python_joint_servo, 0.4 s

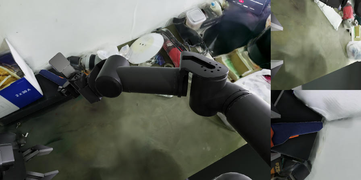R joints -67 -7 80 -63 -88 30 -36, 607 97 78, 65 30 -70, 43 -90 0, 63. L joints -3 90 -14 -127 43 15 -56, 319 208 202, -4 -71 -71, -100 6 0, 56. Camera 159 32 784, 39 -20 -90, -45 -89 0
right.servo_j([-1.168, -0.114, 1.403, -1.097, -1.528, 0.530, -0.625])
right.gripper.move(0.063)
left.servo_j([-0.056, 1.570, -0.238, -2.220, 0.758, 0.261, -0.982])
left.gripper.move(0.056)

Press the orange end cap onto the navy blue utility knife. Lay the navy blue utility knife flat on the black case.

right.servo_j([-1.177, -0.221, 1.355, -1.319, -1.612, 0.594, -0.769])
right.gripper.move(0.064)
